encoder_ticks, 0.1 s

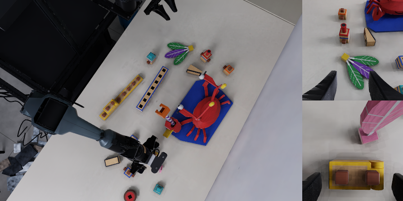R joints 13 124 -81 -2 33 12, 471 -232 38, 34 1 -94, 2 -100 0, 83. L joints -6 38 -26 -5 31 5, 232 279 203, 77 -7 -63, -10 -99 -1, 41. Camera 453 -195 964, -12 18 -98, 84 55 0
2191,3462,1127,2020,2422,2182,83,1983,2479,1755,1993,2396,2108,41

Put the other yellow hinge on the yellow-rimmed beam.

2189,3490,1112,2032,2411,2169,84,1983,2479,1755,1993,2396,2108,42
